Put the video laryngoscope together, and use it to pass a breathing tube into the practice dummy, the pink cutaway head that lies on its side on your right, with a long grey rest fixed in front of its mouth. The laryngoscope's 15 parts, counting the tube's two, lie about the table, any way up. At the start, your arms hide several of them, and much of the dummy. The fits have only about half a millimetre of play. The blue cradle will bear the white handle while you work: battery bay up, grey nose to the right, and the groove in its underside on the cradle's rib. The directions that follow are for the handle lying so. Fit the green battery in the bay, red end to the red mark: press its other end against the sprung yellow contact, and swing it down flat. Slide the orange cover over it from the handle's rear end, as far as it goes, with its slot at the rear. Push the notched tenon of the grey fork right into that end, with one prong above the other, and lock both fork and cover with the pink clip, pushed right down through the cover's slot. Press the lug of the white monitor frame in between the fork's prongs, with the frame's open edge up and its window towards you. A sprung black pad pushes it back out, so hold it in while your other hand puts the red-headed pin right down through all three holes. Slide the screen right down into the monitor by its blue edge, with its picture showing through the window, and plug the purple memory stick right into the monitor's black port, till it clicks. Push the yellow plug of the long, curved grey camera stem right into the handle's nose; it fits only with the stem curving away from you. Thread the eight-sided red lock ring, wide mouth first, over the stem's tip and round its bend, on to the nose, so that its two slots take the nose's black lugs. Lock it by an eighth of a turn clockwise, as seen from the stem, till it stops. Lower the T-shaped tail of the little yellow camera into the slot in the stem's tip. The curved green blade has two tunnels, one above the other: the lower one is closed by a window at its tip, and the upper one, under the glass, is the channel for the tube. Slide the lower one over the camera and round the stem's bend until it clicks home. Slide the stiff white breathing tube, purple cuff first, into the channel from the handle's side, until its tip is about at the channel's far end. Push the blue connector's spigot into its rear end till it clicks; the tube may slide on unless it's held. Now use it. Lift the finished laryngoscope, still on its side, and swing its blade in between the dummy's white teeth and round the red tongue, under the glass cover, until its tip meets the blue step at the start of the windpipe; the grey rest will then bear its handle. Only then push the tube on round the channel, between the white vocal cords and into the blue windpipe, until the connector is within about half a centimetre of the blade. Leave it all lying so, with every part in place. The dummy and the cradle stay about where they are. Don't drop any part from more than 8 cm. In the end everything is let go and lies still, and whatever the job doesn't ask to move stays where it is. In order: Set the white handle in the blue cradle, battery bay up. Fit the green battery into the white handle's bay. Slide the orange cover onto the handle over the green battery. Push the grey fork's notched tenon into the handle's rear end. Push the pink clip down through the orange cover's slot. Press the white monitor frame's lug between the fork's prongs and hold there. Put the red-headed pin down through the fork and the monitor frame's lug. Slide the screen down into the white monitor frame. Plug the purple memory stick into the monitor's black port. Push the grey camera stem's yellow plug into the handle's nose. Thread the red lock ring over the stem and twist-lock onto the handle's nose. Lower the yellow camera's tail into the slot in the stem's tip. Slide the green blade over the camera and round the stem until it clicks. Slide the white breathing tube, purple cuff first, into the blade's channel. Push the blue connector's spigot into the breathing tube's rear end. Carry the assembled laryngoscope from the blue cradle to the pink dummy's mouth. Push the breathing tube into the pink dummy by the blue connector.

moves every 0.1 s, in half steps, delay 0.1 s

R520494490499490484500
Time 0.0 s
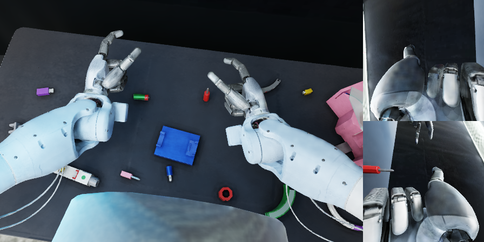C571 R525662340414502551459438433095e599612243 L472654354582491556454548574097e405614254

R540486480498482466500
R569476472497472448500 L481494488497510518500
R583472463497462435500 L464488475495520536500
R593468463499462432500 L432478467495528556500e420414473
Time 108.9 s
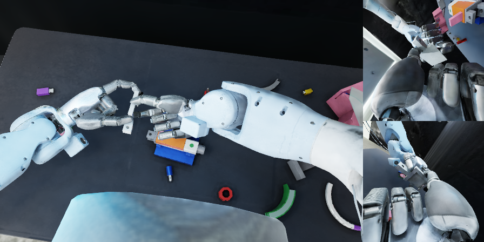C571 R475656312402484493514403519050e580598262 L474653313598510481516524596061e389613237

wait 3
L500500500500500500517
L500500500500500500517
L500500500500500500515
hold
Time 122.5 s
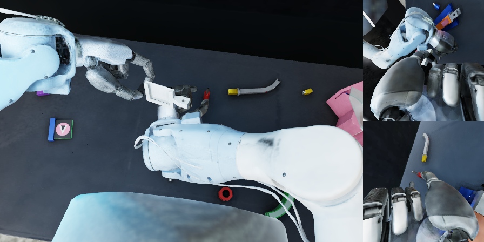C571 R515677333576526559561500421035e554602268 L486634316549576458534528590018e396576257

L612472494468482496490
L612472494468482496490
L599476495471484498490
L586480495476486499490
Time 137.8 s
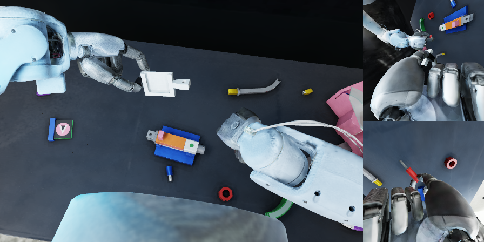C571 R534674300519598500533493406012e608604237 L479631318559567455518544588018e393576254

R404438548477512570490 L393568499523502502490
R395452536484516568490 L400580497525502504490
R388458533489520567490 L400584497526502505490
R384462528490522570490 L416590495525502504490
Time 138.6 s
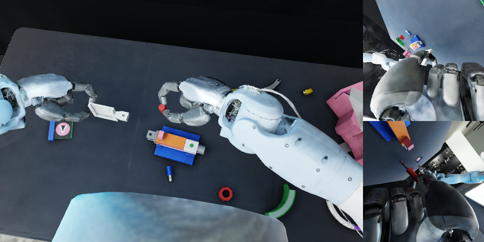C571 R493655314428569489513497401012e596618242 L446663316554582479520512597018e383585242

R462538461498506519490e488526486 L542590484516504505490
R483542462500502507490e498512489 L537566488512502501490
R491534468 L526548489507500500490
R498518483 L511524496
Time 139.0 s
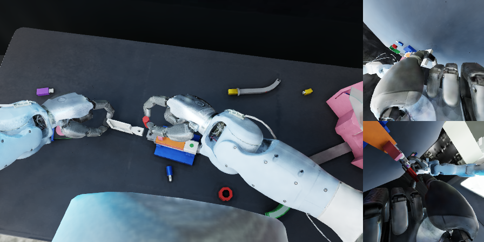C571 R482661308416554492507497400012e591625240 L453683313552585489522499598018e388593247

R499504494 L504508498
hold
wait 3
L503500492502494497490
L508502483504488495490
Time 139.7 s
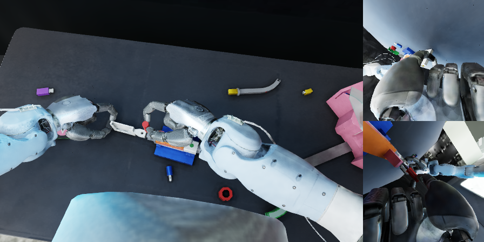C571 R482663306416554492507497400012e592626239 L455685313552585491521498598018e389595247

L508502486501492496490
L509500494
L507500498
hold
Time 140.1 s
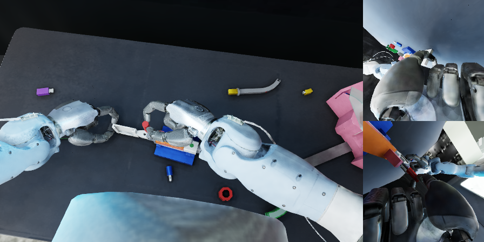C571 R482663306416554492507497400012e592626239 L456685311554584494516496599018e388595246

hold
hold
L507500500499502502490
L517498500499504502490
L518498499
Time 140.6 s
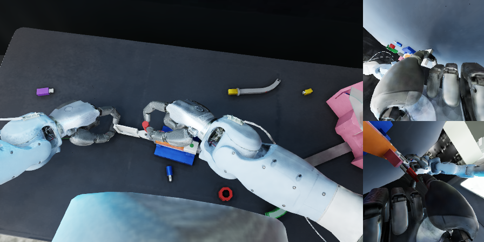C571 R482663306416554492507497400012e592626239 L457685311554584493517497598018e388595246

L514500498
L510500497
L510500497
L506500499
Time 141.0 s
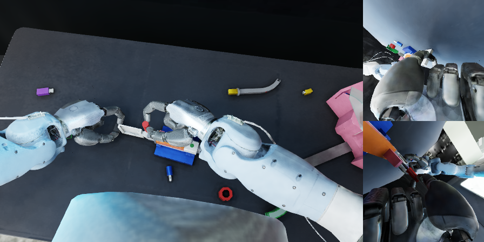C571 R482663306416554492507497400012e592626239 L460685311554584493518497598018e389595247

hold
hold
hold
R500512500501496498490
R501522498502490497490
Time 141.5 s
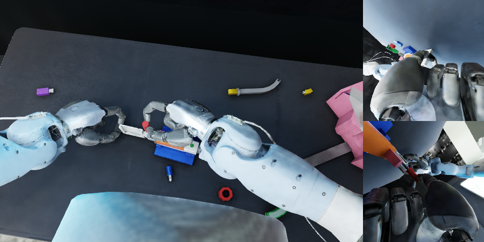C571 R482663306417554492508497400012e591626239 L460685311554584493518497598018e389595247

R500520497502492497490
R498514499
R498508499
hold
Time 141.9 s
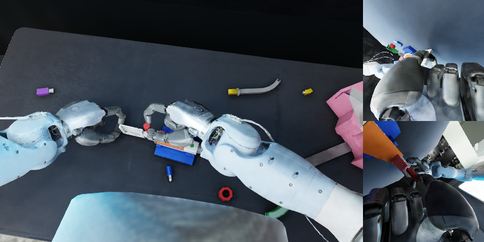C571 R482666306418556490512498401012e590626240 L460685311554584493518497598018e389595247

hold
hold
R498504499
R500508500
R501508498
